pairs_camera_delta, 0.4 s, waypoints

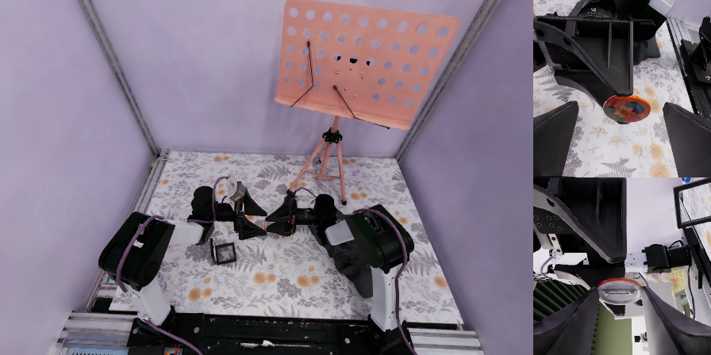R 7 147 810, -100 -4 2, -2 83 56, 42. L -10 141 800, 100 2 1, 0 55 -83, 79. Camera 875, 1 -64 -77

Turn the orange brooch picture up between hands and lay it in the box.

R: grip=-42 | L: position x=+1 y=+2 z=-3 rotation rx=+0.1 ry=+1.0 rz=+1.1 grip=-40
